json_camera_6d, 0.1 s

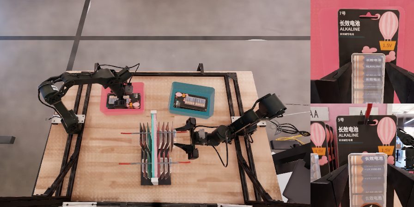R 89 146 815, -98 -10 -17, 1 -91 43, 56. L -175 -27 1093, 22 42 88, 2 90 -44, 50. Camera 1026, -1 -42 -91
{"right": {"position": [0.089, 0.146, 0.815], "rotation": [0.199, -0.414, -0.888, 0.014, -0.905, 0.425], "gripper": 0.056}, "left": {"position": [-0.175, -0.027, 1.093], "rotation": [0.974, -0.112, -0.195, 0.015, 0.899, -0.438], "gripper": 0.050}}

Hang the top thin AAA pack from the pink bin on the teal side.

{"right": {"position": [0.089, 0.146, 0.815], "rotation": [0.200, -0.413, -0.888, 0.014, -0.905, 0.424], "gripper": 0.015}, "left": {"position": [-0.175, -0.030, 1.088], "rotation": [0.974, -0.113, -0.198, 0.016, 0.900, -0.436], "gripper": 0.009}}
